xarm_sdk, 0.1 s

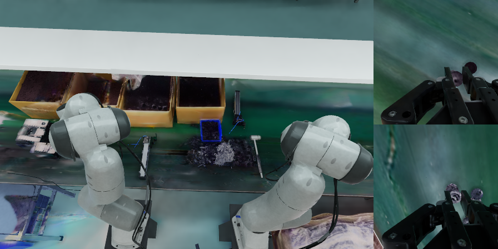R 312 -572 43, 0 0 -100, 97 -26 0, 18. L 310 525 57, -29 -22 -93, -50 86 -5, 20. Camera -99 29 1182, 48 1 -88, 4 -100 1
right.set_servo_cartesian([312.1, -572.3, 42.6, -179.9, 0.1, 75.2])
right.set_gripper_position(179)
left.set_servo_cartesian([310.2, 525.1, 57.3, -177.0, -21.3, -150.7])
left.set_gripper_position(194)

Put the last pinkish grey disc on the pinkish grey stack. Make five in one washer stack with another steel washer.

right.set_servo_cartesian([312.0, -572.0, 33.2, -179.9, 0.1, 75.2])
right.set_gripper_position(2)
left.set_servo_cartesian([311.2, 525.7, 49.2, -176.8, -21.2, -150.8])
left.set_gripper_position(3)
